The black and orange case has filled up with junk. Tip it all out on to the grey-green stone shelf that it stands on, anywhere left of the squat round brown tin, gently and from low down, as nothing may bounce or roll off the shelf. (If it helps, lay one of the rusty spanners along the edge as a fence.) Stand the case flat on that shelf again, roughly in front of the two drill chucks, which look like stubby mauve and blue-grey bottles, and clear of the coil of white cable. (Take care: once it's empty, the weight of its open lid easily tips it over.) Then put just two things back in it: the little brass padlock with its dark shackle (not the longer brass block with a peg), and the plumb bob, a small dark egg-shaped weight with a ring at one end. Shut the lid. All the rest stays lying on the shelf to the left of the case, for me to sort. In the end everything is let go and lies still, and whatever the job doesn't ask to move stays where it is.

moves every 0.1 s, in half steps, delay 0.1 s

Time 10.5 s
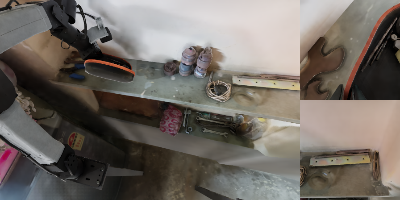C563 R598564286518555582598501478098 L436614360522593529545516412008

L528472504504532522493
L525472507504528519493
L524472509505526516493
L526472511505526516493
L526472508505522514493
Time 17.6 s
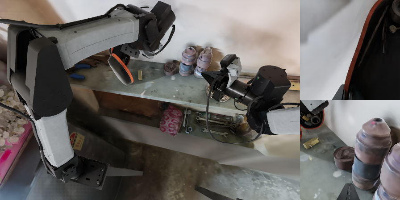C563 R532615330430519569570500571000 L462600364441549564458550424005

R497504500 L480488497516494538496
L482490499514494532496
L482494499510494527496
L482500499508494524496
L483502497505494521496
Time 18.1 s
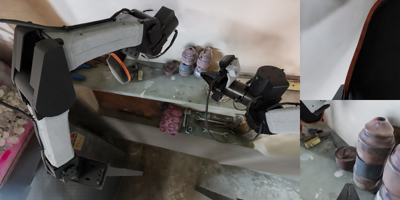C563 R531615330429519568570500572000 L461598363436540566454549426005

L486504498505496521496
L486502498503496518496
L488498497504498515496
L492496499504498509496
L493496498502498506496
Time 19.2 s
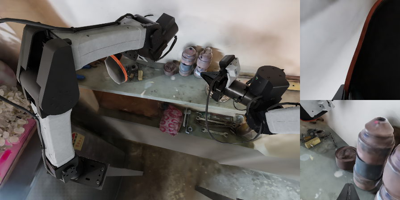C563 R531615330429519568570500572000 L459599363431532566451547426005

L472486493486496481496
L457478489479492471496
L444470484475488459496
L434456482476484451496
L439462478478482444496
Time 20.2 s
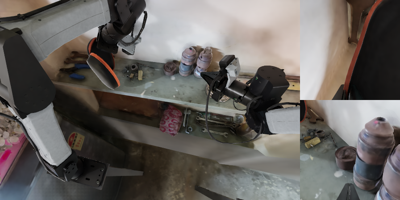C563 R531615330429519568570500572000 L441599359440568542481538410005

L474490492484482437496
L477488492485482436496
L478490487485484436496
L478494484484484437496
L485500479484482437496
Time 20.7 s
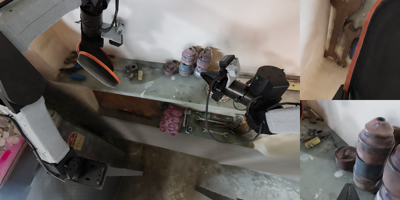C563 R531615330429519568570500572000 L431600359458587525506530405005

L494498482486482438496
L505508484488480440496
L513516483489476441496
L519522486490472443496
L522528489490468443496
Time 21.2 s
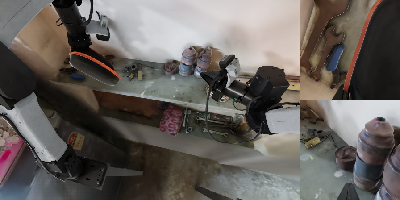C563 R531615330429519568570500572000 L425602357481597513528518406005

L522534489489466441496
L522540489487466442496
L520540490487466442496
L522536496489466441496
L524532499492466442496
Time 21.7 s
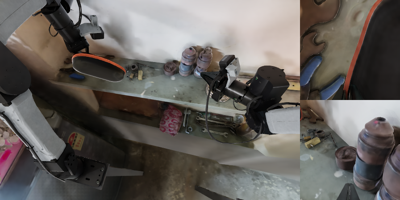C563 R531615330429519568570500572000 L424609354504600504551501414005

L524530499493464440496
L526528498493464440496
L529526499492464439496
L536522498494466438496
L542520496494466438496
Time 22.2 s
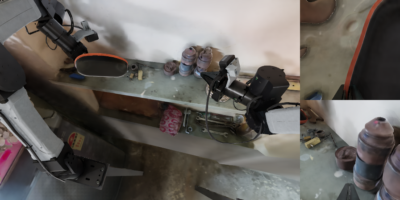C563 R531615330429519568570500572000 L423617352528596501567481429005

L545516494495466436496
L546510496498466437496
L546506498500466436496
L544500499501466437496
L544492502501466437496
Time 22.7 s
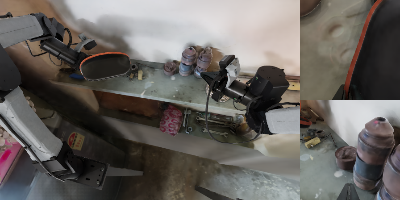C563 R531615330429519568570500572000 L428626347552586501573457447005

L544488502501466437496
L542482503499468438496
L541478502495472439496
L532468509499480451496
L531468505496484454496
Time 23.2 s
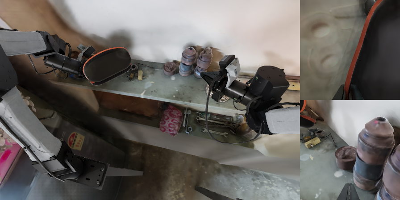C563 R531615330429519568570500572000 L432630344570571506568436464005

L529472499492486456496
L530474493489486456496
L527476490487486455496
L528474487484486455496
L524472489486488458496
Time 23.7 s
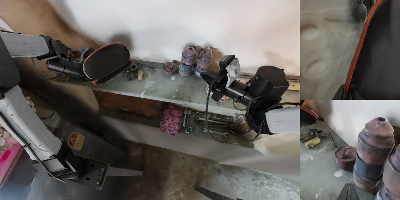C563 R531615330429519568570500572000 L435630344579562506561425473005

L523470491489488461496
L522468493490488463496
L518468497493488468496
L514470499496490471496
L511470502498490474496
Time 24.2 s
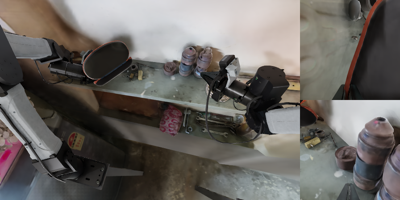C563 R531615330429519568570500572000 L438631342584555504554418480005

L510470503499490476496
L510470503501492477496
L508470501501492477496
L508472501502492479496
L510476503503494483496
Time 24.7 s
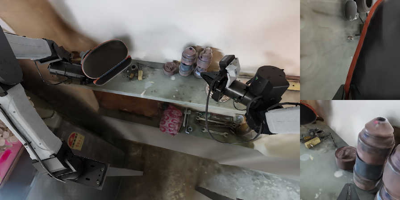C563 R531615330429519568570500572000 L438630342586551505551416483005

L508480504505496486496
L508484507506498491496
L504490505504500495496
L502494503
hold
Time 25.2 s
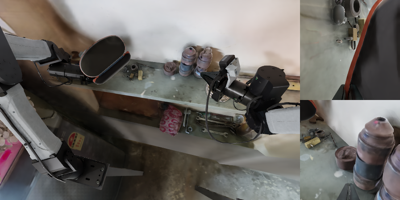C563 R531615330429519568570500572000 L439627342589545507546413484005

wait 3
L495498504503502508496
L492498506504504512496
L486494511507508522496
L478492514508512534496
L470488517511518544496
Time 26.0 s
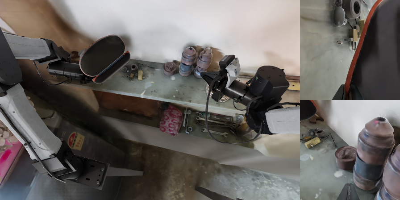C563 R531615330429519568570500572000 L438627343588548507548414482005

L466486515512520553496
L468480514514524556496
L468476511513526558496
L468472511513526558496
L467470509513526558496
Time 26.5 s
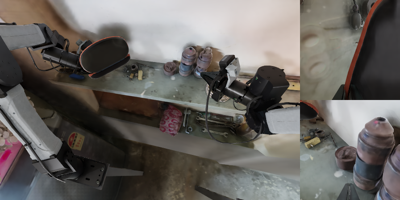C563 R531615330429519568570500572000 L433624348572569502566431469005

L468466507513526558496
L466464508514526559496
L467462509516528558496
L466460508514530556496
L469460508515534554496
